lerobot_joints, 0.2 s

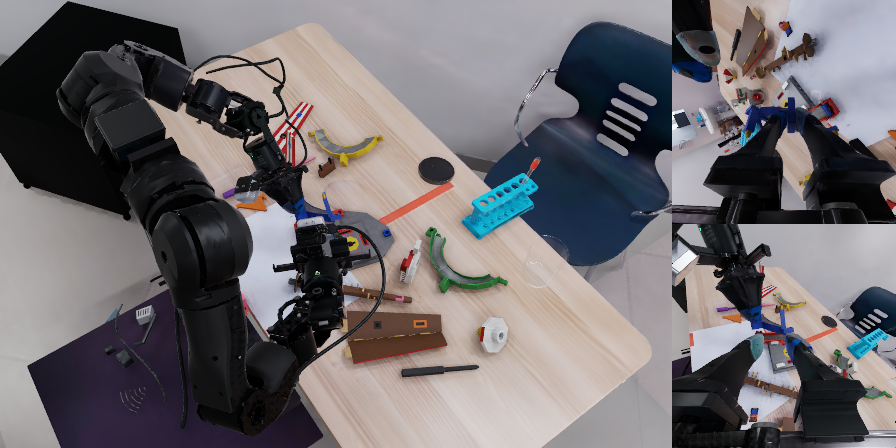R joints -16 38 -20 100 2 30 12, 239 -49 181, 53 80 -29, 85 -49 18, 27. L joints -39 -49 74 94 49 -29 -28, 243 45 131, 10 -64 -76, -35 69 -63, 9. Camera -98 -572 1094, 33 47 -82, 83 -56 1
{"right_j1.pos": -15.6, "right_j2.pos": 37.6, "right_j3.pos": -19.8, "right_j4.pos": 100.4, "right_j5.pos": 2.0, "right_j6.pos": 29.8, "right_j7.pos": 12.4, "right_grip.pos": 28, "left_j1.pos": -39.0, "left_j2.pos": -49.5, "left_j3.pos": 73.8, "left_j4.pos": 94.4, "left_j5.pos": 49.1, "left_j6.pos": -28.5, "left_j7.pos": -27.8, "left_grip.pos": 9}

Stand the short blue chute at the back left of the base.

{"right_j1.pos": -11.8, "right_j2.pos": 37.0, "right_j3.pos": -24.2, "right_j4.pos": 99.1, "right_j5.pos": 1.7, "right_j6.pos": 29.1, "right_j7.pos": 11.6, "right_grip.pos": 28, "left_j1.pos": -38.2, "left_j2.pos": -50.8, "left_j3.pos": 73.9, "left_j4.pos": 95.3, "left_j5.pos": 50.0, "left_j6.pos": -27.2, "left_j7.pos": -30.8, "left_grip.pos": 0}
